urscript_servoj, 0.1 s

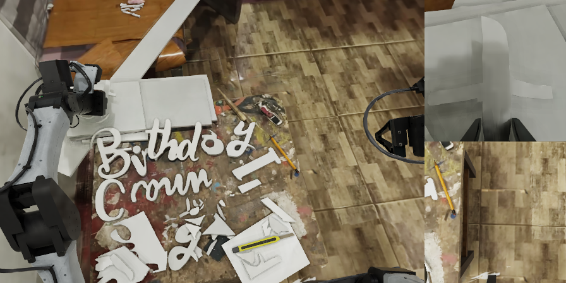R joints -12 77 99 -84 -7 -11, 277 -352 312, 48 1 -88, 0 -100 -1, 98. L joints 2 139 124 -39 14 14, 612 292 94, 57 -22 -79, -30 -95 5, 18. Camera 91 54 800, 43 -7 -90, -17 -99 0
servoj([-0.2178, 1.3492, 1.7226, -1.4601, -0.1178, -0.1879]) # right
rq_move(0) # right
servoj([0.0321, 2.4311, 2.1626, -0.6796, 0.2461, 0.2468]) # left
rq_move(208) # left

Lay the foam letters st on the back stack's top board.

servoj([0.0535, 2.4987, 2.2632, -0.6788, 0.1848, 0.1678]) # left
rq_move(219) # left
